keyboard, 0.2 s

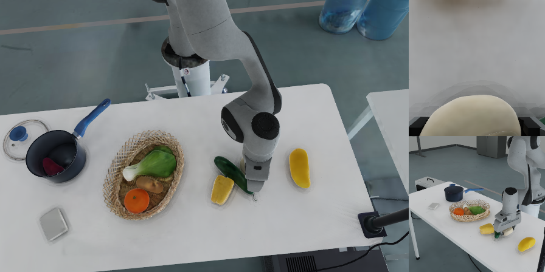R 119 863 317, 0 100 0, -11 0 -99, 77. Camera 895, -5 89 45, 100 5 0

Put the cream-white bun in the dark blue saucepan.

> f1 w1
